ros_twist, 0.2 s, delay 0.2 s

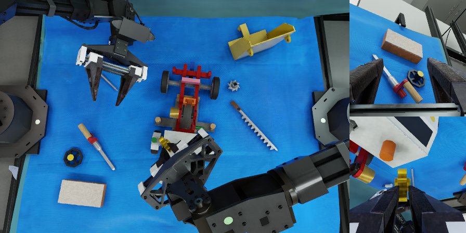R -92 25 174, 47 23 -85, -65 74 -17, 9. L 24 166 148, -99 13 -10, 6 85 53, 47. Camera -136 20 657, 23 -1 -97, 1 -100 1

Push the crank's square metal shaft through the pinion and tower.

right_twist: {linear: {x: 0.001, y: -0.020, z: 0.001}, angular: {x: 0.03, y: 0.20, z: -0.36}}
right_gripper: {position: 0.000}
left_twist: {linear: {x: -0.018, y: 0.088, z: -0.065}, angular: {x: 0.10, y: 0.04, z: 0.46}}
left_gripper: {position: 0.053}
